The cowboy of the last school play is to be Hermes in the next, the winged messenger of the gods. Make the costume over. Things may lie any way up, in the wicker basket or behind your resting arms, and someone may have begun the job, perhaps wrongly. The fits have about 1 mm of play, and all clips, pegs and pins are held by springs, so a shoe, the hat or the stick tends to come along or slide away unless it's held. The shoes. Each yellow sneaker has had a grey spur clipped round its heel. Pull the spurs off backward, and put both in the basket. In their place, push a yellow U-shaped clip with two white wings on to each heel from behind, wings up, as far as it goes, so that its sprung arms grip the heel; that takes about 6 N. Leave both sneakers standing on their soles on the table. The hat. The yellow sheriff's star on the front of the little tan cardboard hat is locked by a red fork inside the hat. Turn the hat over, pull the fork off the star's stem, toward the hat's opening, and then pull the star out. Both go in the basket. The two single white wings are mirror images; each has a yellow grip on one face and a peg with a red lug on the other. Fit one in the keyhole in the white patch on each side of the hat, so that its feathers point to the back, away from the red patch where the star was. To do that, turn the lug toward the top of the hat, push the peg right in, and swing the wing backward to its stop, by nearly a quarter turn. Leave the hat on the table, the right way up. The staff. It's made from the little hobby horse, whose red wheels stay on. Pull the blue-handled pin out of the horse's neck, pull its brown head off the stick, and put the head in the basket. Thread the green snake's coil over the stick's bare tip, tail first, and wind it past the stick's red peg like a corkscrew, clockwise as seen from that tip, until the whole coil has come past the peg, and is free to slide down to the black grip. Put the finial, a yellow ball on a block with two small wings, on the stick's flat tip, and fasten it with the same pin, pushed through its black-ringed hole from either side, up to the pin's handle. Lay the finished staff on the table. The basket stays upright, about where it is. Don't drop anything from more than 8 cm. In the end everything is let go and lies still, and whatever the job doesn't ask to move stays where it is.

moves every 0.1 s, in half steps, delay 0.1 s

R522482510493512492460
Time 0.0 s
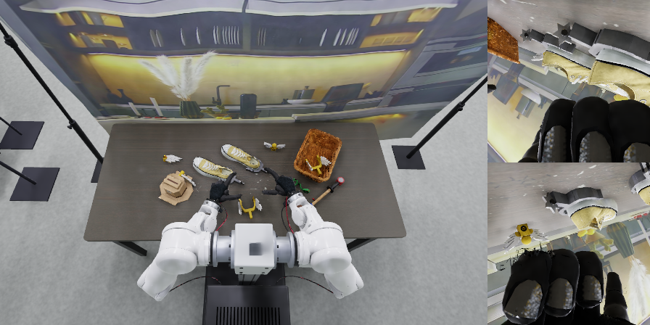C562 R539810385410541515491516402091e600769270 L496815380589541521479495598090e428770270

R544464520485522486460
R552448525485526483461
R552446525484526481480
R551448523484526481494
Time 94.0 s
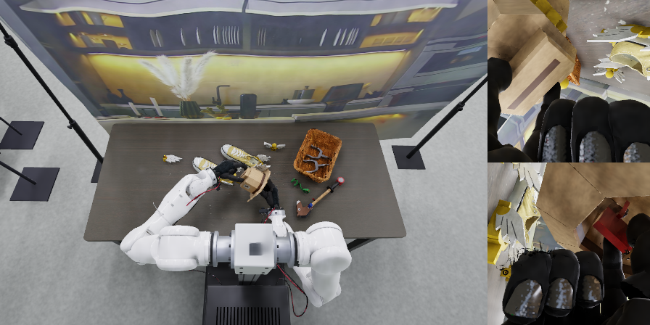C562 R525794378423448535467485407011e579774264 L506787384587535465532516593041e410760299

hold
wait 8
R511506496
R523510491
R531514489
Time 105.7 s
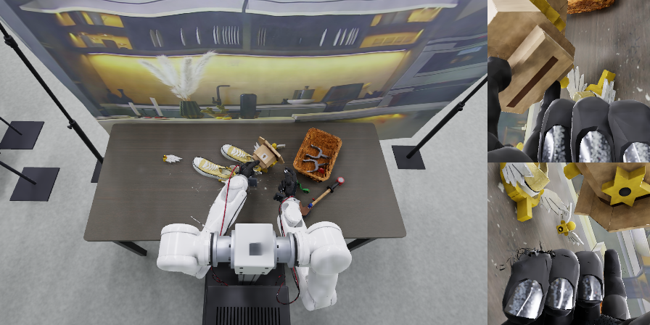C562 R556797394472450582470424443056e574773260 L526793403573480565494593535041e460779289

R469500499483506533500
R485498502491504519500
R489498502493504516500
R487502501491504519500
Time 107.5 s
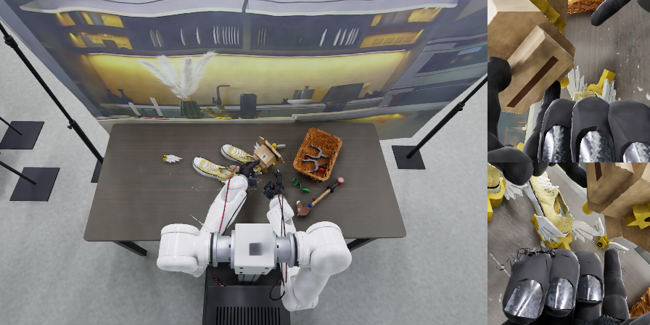C562 R544798394498463593504407463056e557772259 L526793403573480565494593535041e458779290

hold
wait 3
R504492519498500501500
R505486532496500500500
R506482534
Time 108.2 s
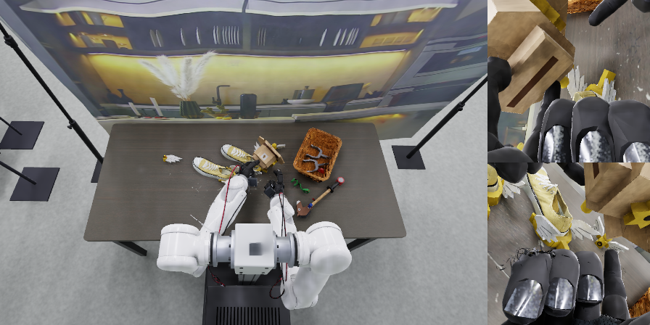C562 R545798396498464593503407465056e557773261 L526793403573480565494593535041e458779290

R503484528
R500490523498500501500
R498492520
R500492516e513508518
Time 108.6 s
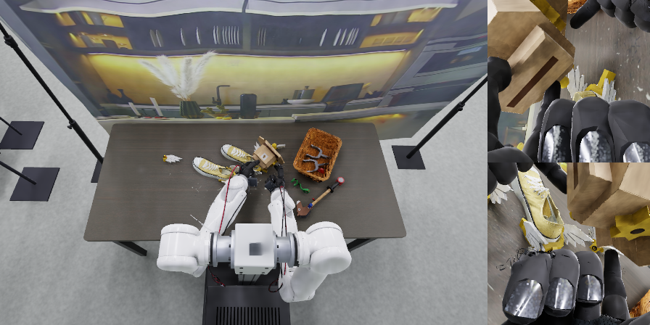C562 R545795401498465594503406466056e556774266 L526793403573480565494593535041e458779290

R501494513e516508516
R498494513
R496494514
R497496511
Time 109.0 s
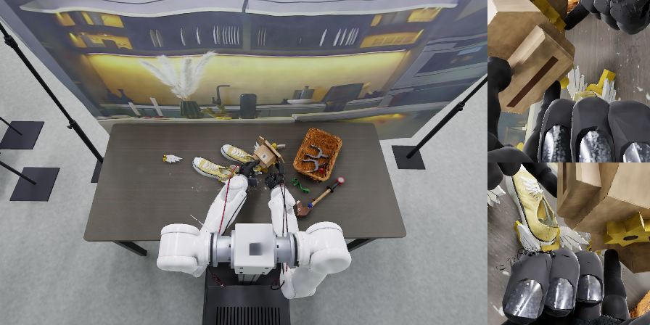C562 R546794404498466594503406466056e558775269 L526793403573480565494593535041e458779290

R497496506501500502484
R495498503499500503484
R497500502498500501460
R498500501500500500460
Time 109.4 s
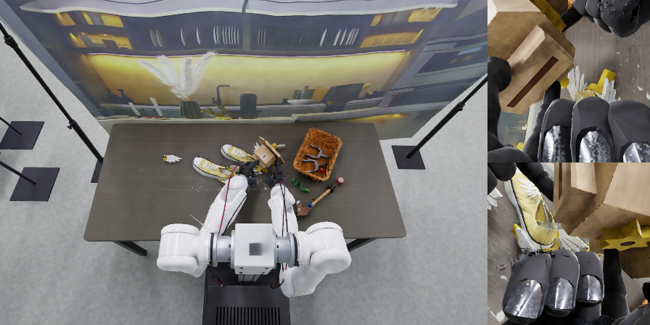C562 R546794405498466594504406466040e557776270 L526793403573480565494593535041e458779290

R496500500501500502465
R496500500501500502465
R496500500500498500465e507502500
Re508502502
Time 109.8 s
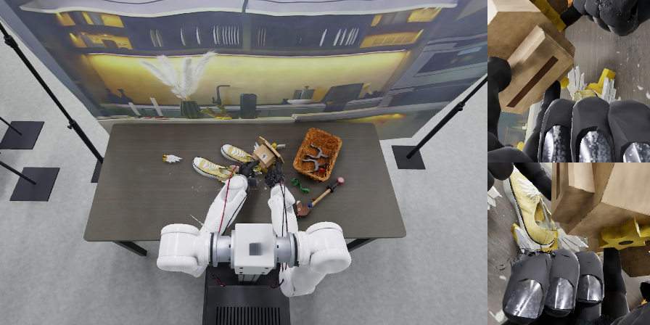C562 R546794405498466594504406466039e557776270 L526793403573480565494593535041e458779290

hold
hold
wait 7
R509504488
R523510475
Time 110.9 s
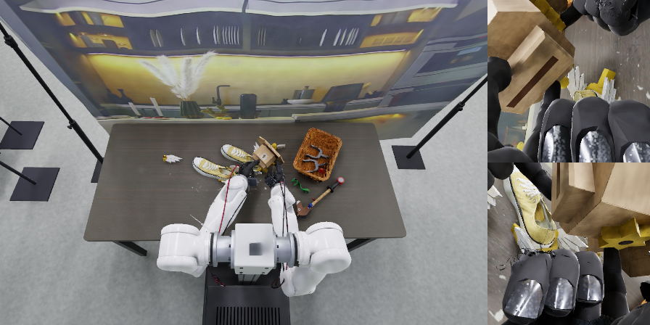C562 R546794405498466594504406466039e558776270 L526793403573480565494593535041e458779290

R532514467
R539518468
R550520463499500494490
R562522459498496489490
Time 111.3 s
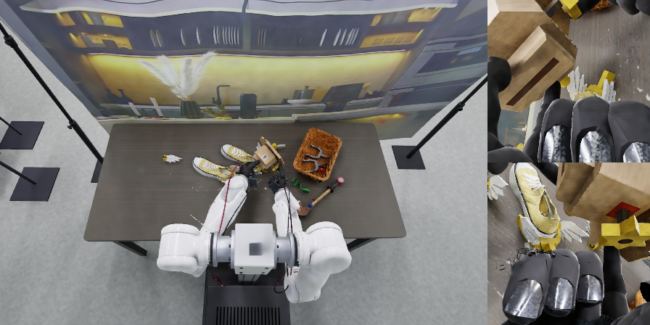C562 R550796399496465594505406465038e562775264 L526793403573480565495593535041e458779290

R558520464498496489490
R554514478498490480490 Le487500505
R554510485499482470490 Le485500506
R561506490498480464490 L503494494515506505490
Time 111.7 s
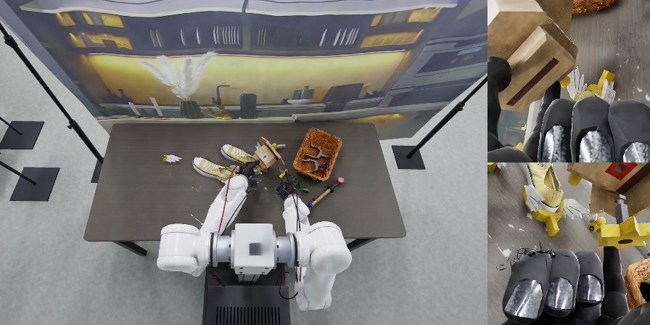C562 R560800393486467593498406467038e572772259 L526793403573480565494593535041e456779290

R559508491496480465490 L507486484528512509490
R561502497499480466490 L508490479532516511490
R563502500499480466490 L510490478532516511490
R567496512496480465490 L508490479532516511490
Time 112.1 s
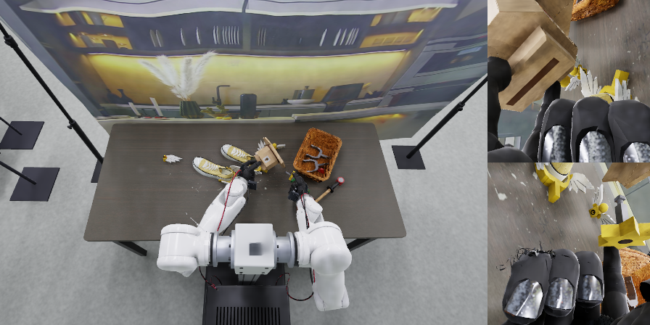C562 R570801392465475590481408467038e587770259 L527789400579472554493584554041e448779291

R572488520495480464490 L508490479532516511490
R571474535497484467490 L508494482528514512490
R568468541496486470490 L507494484527512510490
R551470535498488478490 L503496489520510507490
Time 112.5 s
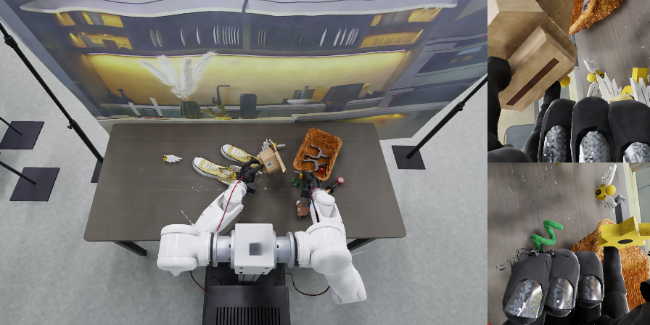C562 R582800396448489585465412467038e602766265 L529786396587468538494569572040e440777292

R550468533499486475490 L504496486521510508490
R550468533496482470490 L505490485529512511490
R550464531498480464490 L508492482532516511490
R541468522498480464490 L504494484532516511490
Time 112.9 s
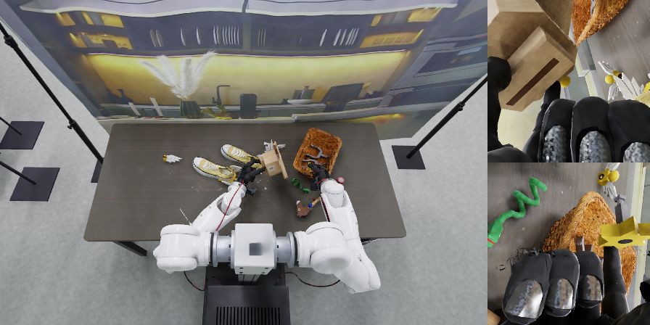C562 R591794402437502578454419465038e614761274 L531784393592467524497553585040e436776294

R532480511498480464490 L504496484532514511490
R528482509499480466490 L504496484530514512490
R525488506497480467490 L504500484530514512490
R524488509496480465490e550434533 L504498486532514511490
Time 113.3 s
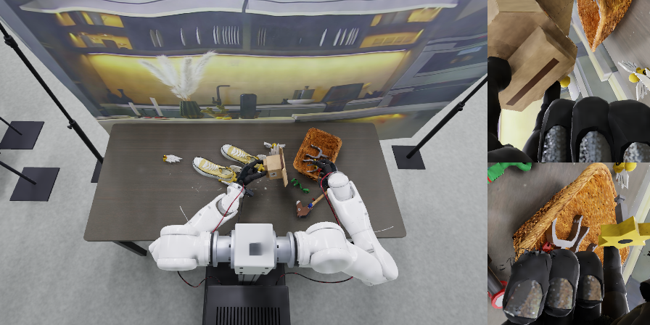C562 R597791403429520568441430459038e625750280 L533782389596472506503531595040e432774297

R521492508496480465490e546434535 L504502486531514510490
R522492510498480464490 L504502486531514510490e496496516
R519496512496480465490 L502506487532512511490
R518496515496482465490 L503506489531512510490
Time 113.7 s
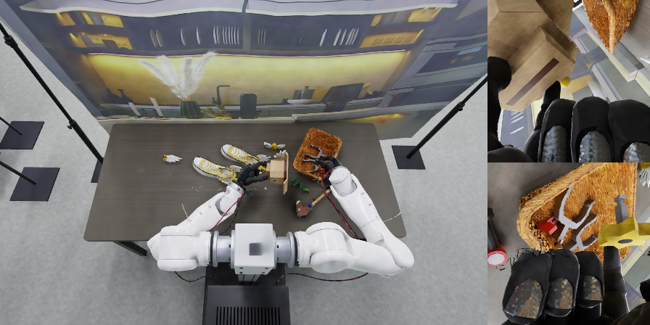C562 R601791405428540556432444452038e633739286 L535781386598481489513508599040e430772301

R520496518493482465490 L503506489531514510490
R520496518493482465490 L502508487531514510490
R521496525494484466490 L500510488531514510490
R520500526492484467490 L502512487531514510490
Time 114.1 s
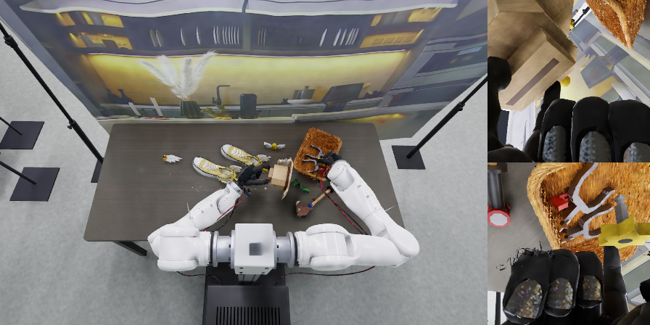C562 R605791408434560544427459446038e635733294 L537782382597493475524485596040e430771305

R521500532491484466490 L503512489531512510490
R519500536491484466490 L505512488531514510490
R516500539490486467490 L505514488533514509490
R519502540491486468490 L503514489533514509490
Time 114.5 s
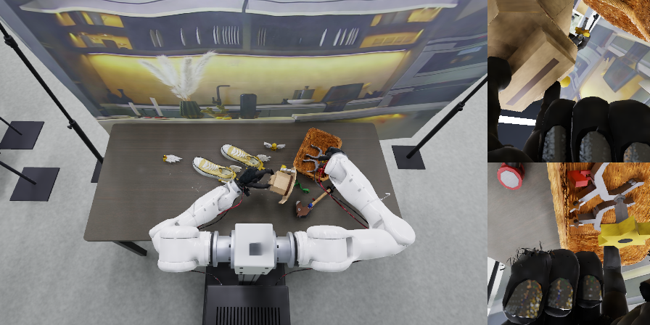C562 R608793413447578531425473439038e634732303 L538785378593508465536465587040e431770310

R518502543491486468490 L503516489531514510490
R518506543488486468490 L503518489531514510490
R517504545488486468490 L505518488530514508490
R520504546487486466490 L505518488530514508490
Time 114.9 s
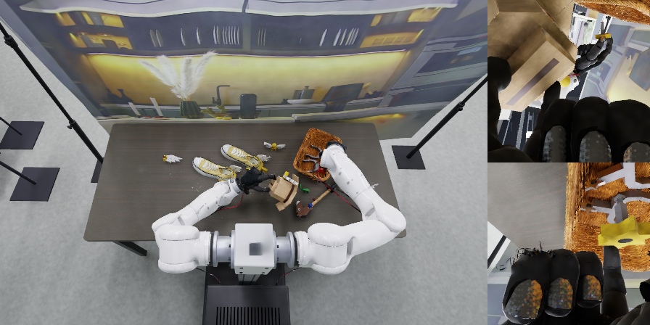C562 R612795421464591519427485433038e630733314 L540789375588525459548449571040e433769316

R520510546487486466490 L503516489531514510490
R518516547488488468490 L502516487531514510490
R517540537490490476490 L503514489528512509490
R513558527493492481490 L503514489526512508490
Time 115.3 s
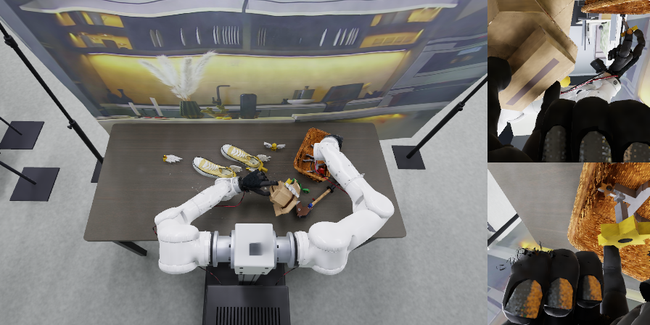C562 R615799430485599508432495427037e623735326 L542793371581541458559438552040e435767321

R514554515494496485490 L500508493519510505490
R507556508496498493490 L501508495518510503490
R506562503 L502510492522510506490
R505560497 L500508493519508505490
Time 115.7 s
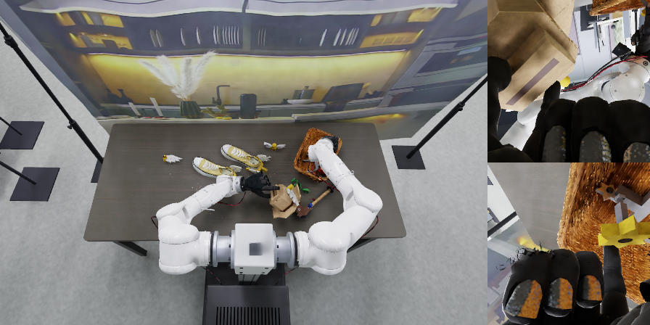C562 R616811433493600504434499425037e617739331 L543796369575553459566434536040e436765325

R505556497 L496500498510504501490
R504554502 L497498502
R503536498500502500524 L495498503
R503512498500502500524e493514495 L495498503
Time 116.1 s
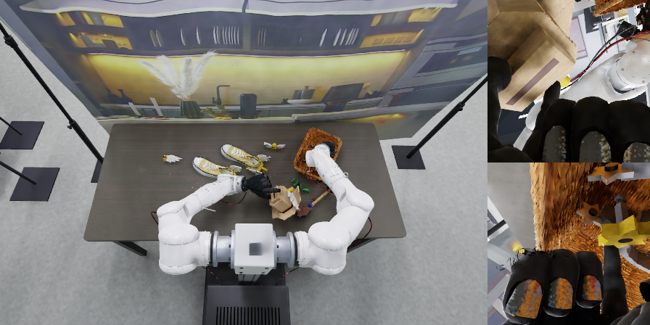C562 R616821433493600504434499425037e612744332 L544797368572557461568433530040e437764327

R504506495500500500519 L495498503
L495496503
R504498502 L497498502
R504498502
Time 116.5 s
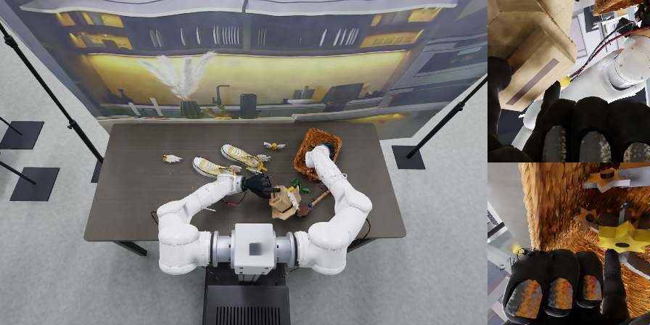C562 R616823432493600504433499425056e611746331 L544797368573557461568433530040e437764327

R503498501
R509498495
R516500488
R513472490
R502440496
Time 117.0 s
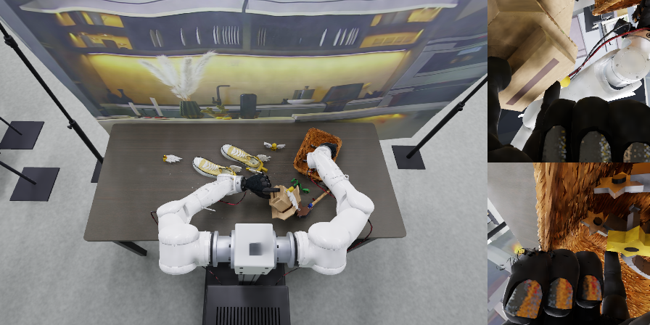C562 R619822431493600504433498425056e613745330 L543796368573556461568433530040e436764327

R496420505
R497444506
R495448499501496502500
R491438489499494505500
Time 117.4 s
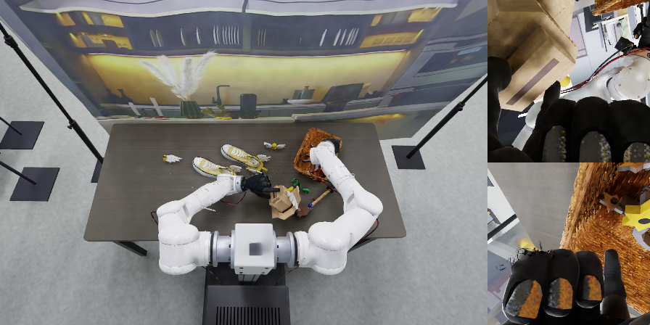C562 R618810430493600504434498425056e619740328 L543796368573556461568433530040e436764327

R489424490501494506500
R491450496
R476472479499486510479
R460480456495476519479
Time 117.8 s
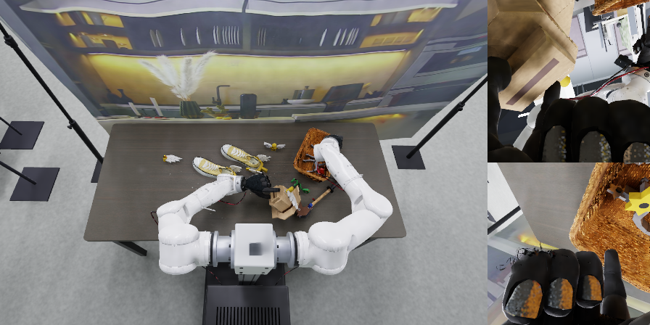C562 R616800428488599503437495422051e624735324 L543796368573556461568433530040e436764327

R474482464499482514491
R470484464499482514500
R458486453496476521500
R473486465499482514500
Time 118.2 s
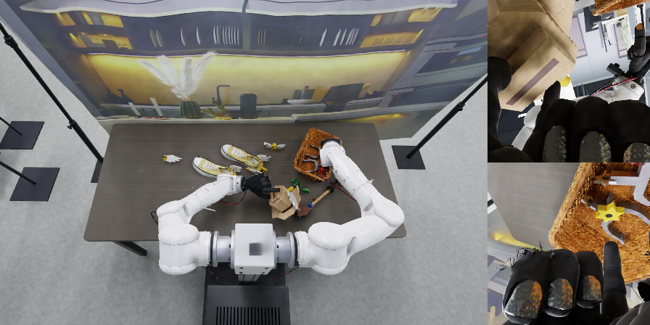C562 R609797420475597498451486414036e630731316 L543796368573556461568433530040e436764327

R473486462499482514500
R460486452498476520500
R474488464498482513500
R472490463496482514500
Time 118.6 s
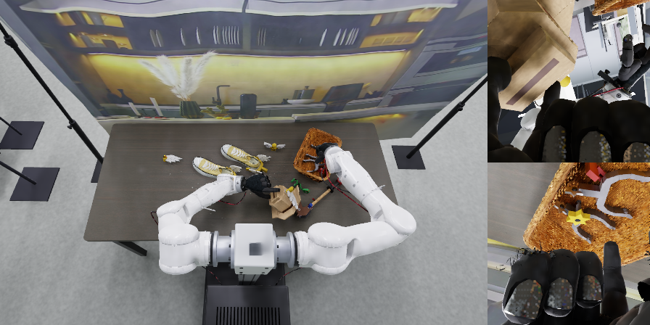C562 R602794411465593492466479408036e635726308 L543796368573556461568433530040e436764327

R459486454496476521500
R475488466499484514500
R474488464499484514500
R460486452498476520500
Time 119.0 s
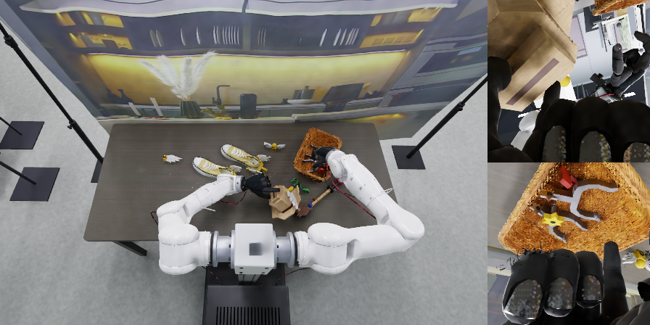C562 R596792403455588485482474405036e637721303 L543796368573556461568433530040e436764327

R474490464498482513500
R474490464496482514500
R461486453496476521500
R473490465499484514500
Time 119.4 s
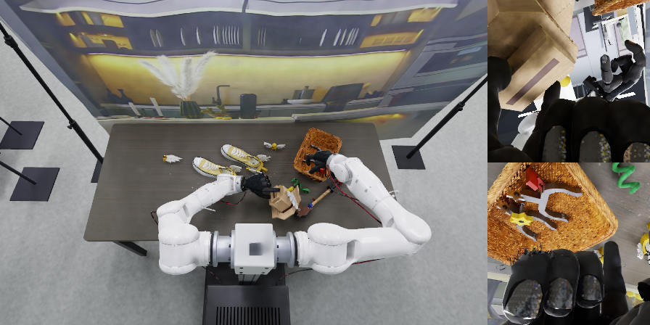C562 R588789395447581475500471404036e639717299 L543796368573556461568433530040e436764327

R472492463498484513500
R460488452496476521500
R472492463497482515500
R478494467498484513500
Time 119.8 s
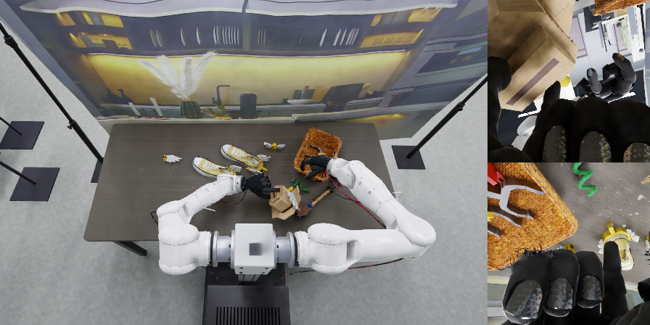C562 R581786387442574467517471406036e639714297 L543796368573556461568433530040e436764327

R471490462497480515500
R471492462496482514500
R483496480498490508500
R485498483500492507500
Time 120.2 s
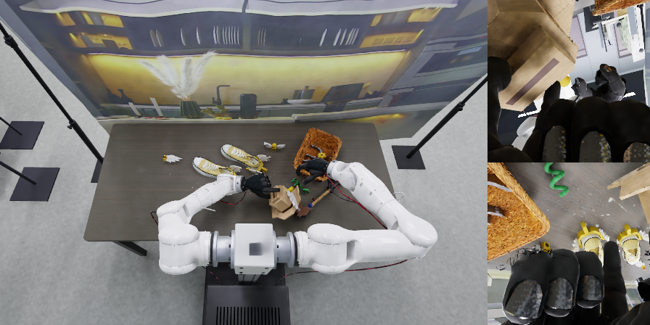C562 R576785380440568458531472409036e640713296 L543796368573556461568433530040e436764327

R485496483498492508500
R486498480497492506500
R489498485499492505500
R489498485499494505500
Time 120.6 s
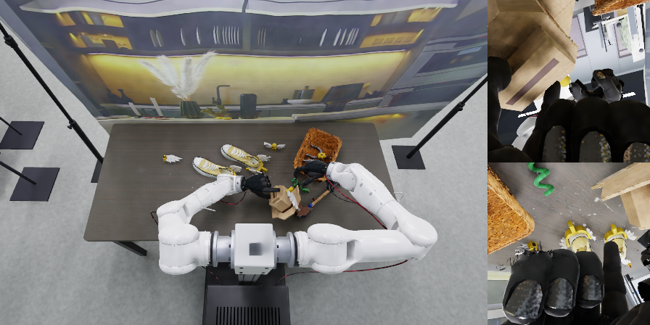C562 R573784377439564454538473412036e640713296 L543796368573556461568433530040e436764327

R491498489499496505500
R490498487499494505500
R491498489500494504500
R493498492
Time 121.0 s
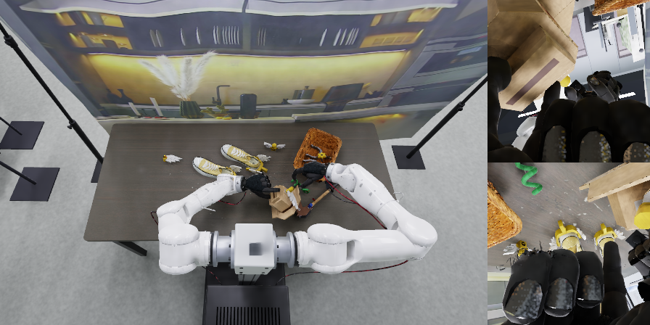C562 R571783374438562451542474413036e640713296 L543796368573556461568433530040e436764327

R497500495
hold
hold
hold
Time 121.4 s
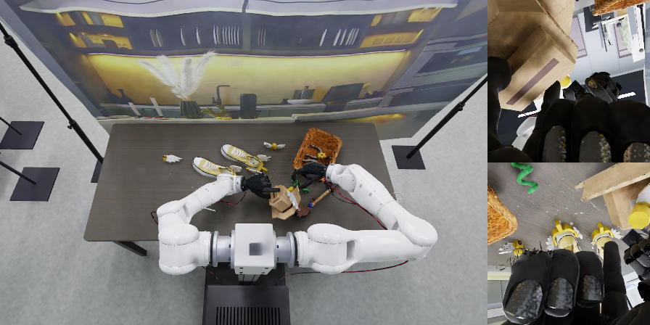C562 R570783373438561451543474414036e640713296 L543796368573556461568433530040e436764327

R486516492504492502500
R476528486507486505500
R478524485506490506500
R484518489
R486516488
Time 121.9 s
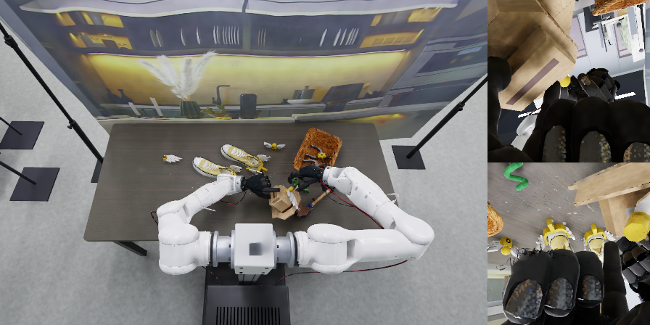C562 R567787371440562450549479415036e639716297 L543796368573556461568433530040e436764327

R483516487
R487512489
R488510491
R489508490
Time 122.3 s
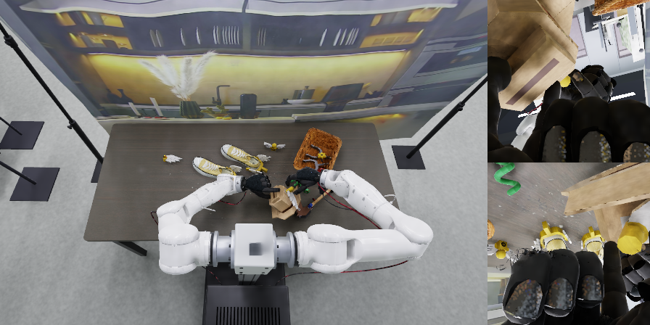C562 R564789369440562450549479416036e639716297 L543796368573556461568433530040e436764327

R491506493
R492500498500498500489
R488494500502498499489
R489494502
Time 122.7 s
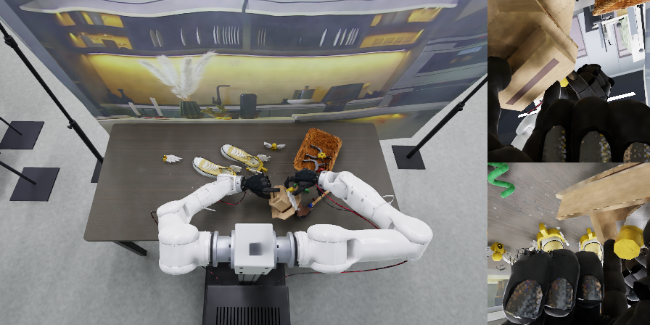C562 R563790368440562449550479416028e639717297 L543797368573556461568433530040e436764327

R494496501500500500476
R498498501500500500475
R498496501501500502485
R498496501501500502485
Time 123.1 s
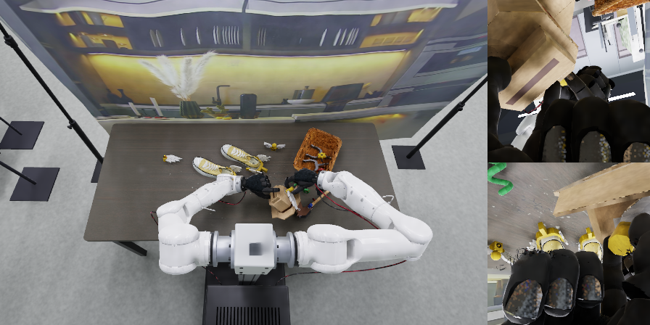C562 R562790368440562449550479416018e639717297 L543797368573556461568433530040e436764327

R498498501500500500485
hold
hold
hold
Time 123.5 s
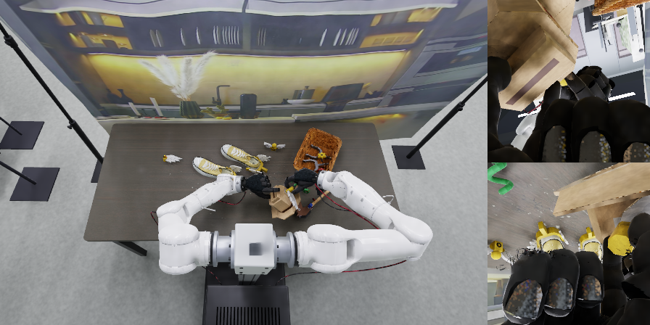C562 R562790368440562449549479416018e639717297 L543796368573556461568433530040e436764326

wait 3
R498498501491508496490 L498498497509492504490
R498498501480516493490 L499494494519484509490
R497496499479518492490 L497492490524480509490
R497498499478518490490 L496492489524480509490
R497498499476518491490 L497492488523480507490
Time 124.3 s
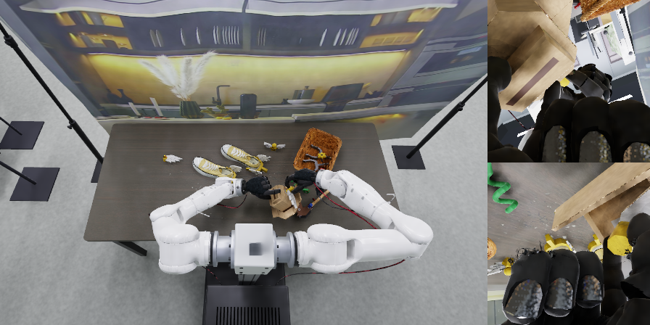C562 R562790368438559448538465414017e639717297 L543796367572565478569433528040e430764322

R498496501478518490490 L498492489523480507490
R498498501478518490490 L499492487524482509490
R498498501478518490490 L499492487524482509490
R499498503478518490490 L499492487523482507490
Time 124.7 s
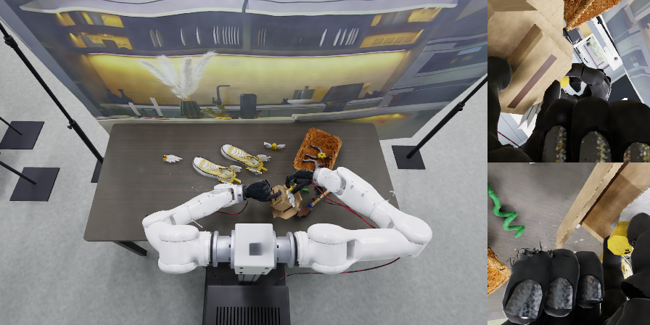C562 R562790368435554447523448418017e639717298 L543795366569572501570433527040e424764316

R499498503476518491490 L502492483521482508490
R499500503476520491490 L502494483522482510490
R499498503478520490490 L503496482524482509490
R499498503488510495490 L504498486514490504490
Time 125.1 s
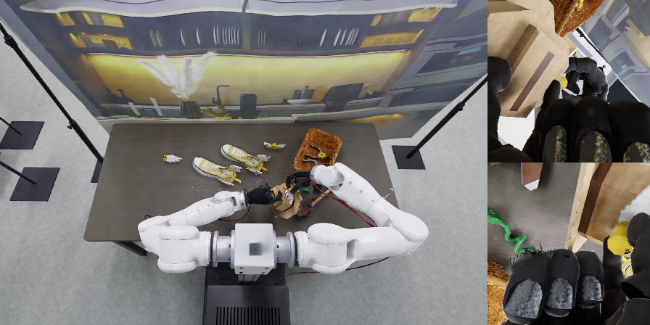C562 R562790368431550447507432427017e638720301 L543794364561575523571434525040e420764311

R499498503 L503498489
L502500492
L502500492
L502500492
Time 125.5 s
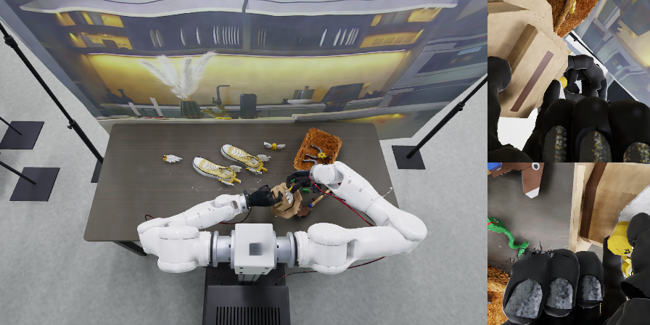C562 R562790368430549447505430429017e638721302 L543794364560575528571434525040e420765310

L502500492
L503500494
L501500495
L501500495
L502500496
hold
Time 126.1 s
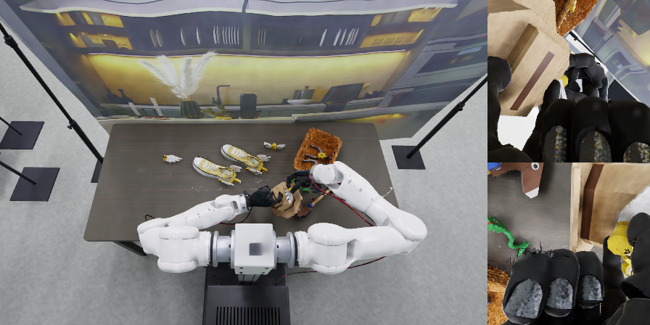C562 R562790368430549447505430429017e638721302 L543794363560575528571434525040e420765310

hold
hold
R501500502496504498490 L499500498503496501490
R502500499493508495490 L499500498506494503490
